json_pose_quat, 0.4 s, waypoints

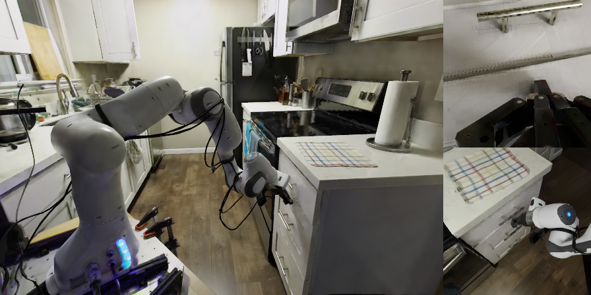R 726 -195 -243, 55 -29 -78, 67 72 21, 0. Camera -127 -564 367, 68 65 -35, 69 -73 -2
{"arm": {"position": [0.726, -0.195, -0.243], "rotation": [0.329, 0.376, 0.866, -0.024], "gripper": 0.000}}

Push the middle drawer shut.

{"arm": {"position": [0.677, -0.146, -0.213], "rotation": [0.295, 0.381, 0.876, -0.011], "gripper": 0.043}}
